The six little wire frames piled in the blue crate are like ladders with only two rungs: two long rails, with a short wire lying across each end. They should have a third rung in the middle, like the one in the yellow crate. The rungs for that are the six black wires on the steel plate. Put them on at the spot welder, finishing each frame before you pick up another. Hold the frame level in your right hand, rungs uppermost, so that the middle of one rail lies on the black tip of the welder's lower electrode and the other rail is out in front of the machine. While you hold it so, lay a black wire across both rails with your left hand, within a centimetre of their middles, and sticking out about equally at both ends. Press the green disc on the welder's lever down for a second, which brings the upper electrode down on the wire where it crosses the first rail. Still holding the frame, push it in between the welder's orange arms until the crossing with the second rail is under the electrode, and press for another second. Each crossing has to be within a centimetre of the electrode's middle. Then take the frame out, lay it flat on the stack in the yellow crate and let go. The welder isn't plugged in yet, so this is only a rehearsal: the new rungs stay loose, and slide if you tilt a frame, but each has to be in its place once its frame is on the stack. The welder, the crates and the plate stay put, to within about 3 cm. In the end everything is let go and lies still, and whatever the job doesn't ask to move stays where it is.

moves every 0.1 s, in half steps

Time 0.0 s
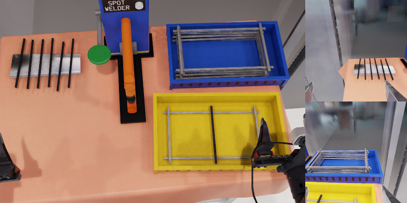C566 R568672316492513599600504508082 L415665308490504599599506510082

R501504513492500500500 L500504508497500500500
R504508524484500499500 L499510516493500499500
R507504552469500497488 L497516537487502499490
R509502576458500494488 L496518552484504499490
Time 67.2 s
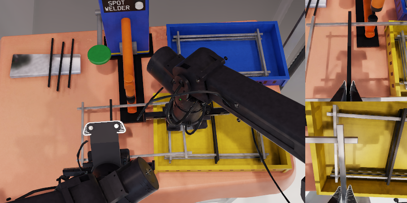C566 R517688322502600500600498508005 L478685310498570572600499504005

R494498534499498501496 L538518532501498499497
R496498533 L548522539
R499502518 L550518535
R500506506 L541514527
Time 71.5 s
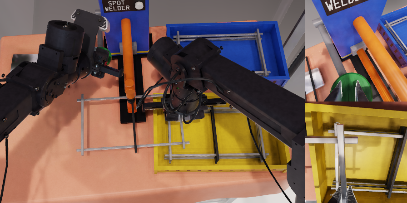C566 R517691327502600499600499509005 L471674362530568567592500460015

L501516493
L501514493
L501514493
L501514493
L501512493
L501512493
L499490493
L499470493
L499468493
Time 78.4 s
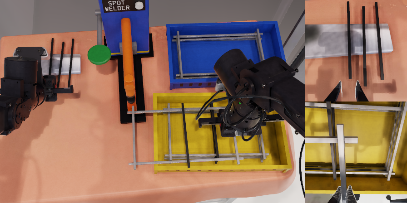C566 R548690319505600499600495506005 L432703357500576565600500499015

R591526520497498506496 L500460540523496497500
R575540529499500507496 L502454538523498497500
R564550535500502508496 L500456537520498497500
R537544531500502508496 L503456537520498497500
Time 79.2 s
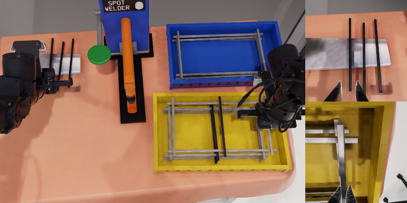C566 R568700326505600499600495502005 L432699362500571571600499501015

R484506499499498510496 L500490506
R484504499497498508496 L501496501
R486504500499500507496
R489504500
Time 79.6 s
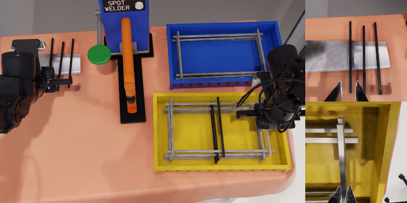C566 R567700326503600498600497502005 L432698362500570571600499501015

R493502501
R497502500
R499500499
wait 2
R500510500
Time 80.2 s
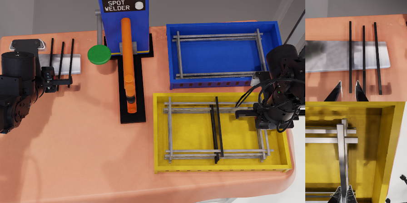C566 R566700326502600498600498502005 L432698362500570571600499501015

R499518501
R499526501
R499528501
R499522501
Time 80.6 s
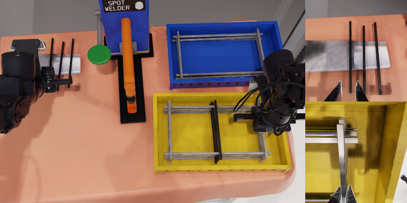C566 R566705325502600498600498502005 L432698362500570571600499501015

R500514503
R500504503
hold
R500500500501500501518
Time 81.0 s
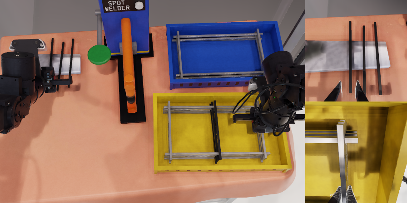C566 R566706326502600498600498502005 L432698362500570571600499501015

R500500500500500503518
R500500500500500500513
hold
R504498501
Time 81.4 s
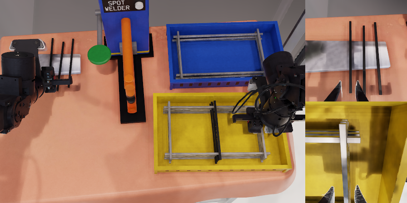C566 R566706326500600498600500502022 L432698362500570571600499501015

hold
hold
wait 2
R500484500
R500468500
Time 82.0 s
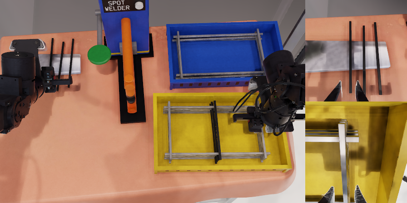C566 R566704326501600498600499502022 L432698362500570571600499501015

R500444506
R503428511
R510446544
R519472572
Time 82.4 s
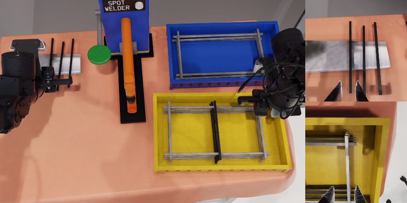C566 R567693331501600500600499501022 L432698362500570571600499501015

R524496600497498500500
R527502617
R529504627500496500500
R529502624
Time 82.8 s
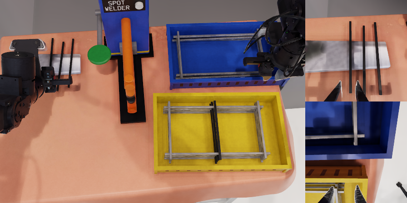C566 R573693358501600500600499502022 L432698362500570571600499501015

R526502616
R524502606497496500500
R516504572
R510504541
